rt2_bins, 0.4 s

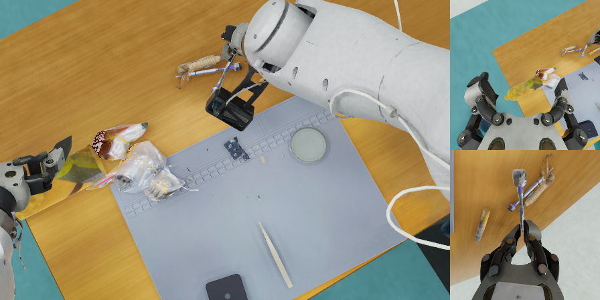R 593 -67 65, 40 18 -90, 52 77 38, 5. L 452 254 215, 79 -10 -61, -15 -99 -3, 121. Camera 224 21 916, 23 -4 -97, -17 -99 0

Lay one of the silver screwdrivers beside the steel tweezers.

0 85 124 132 110 138 159 255 128 128 128 128 128 128 0
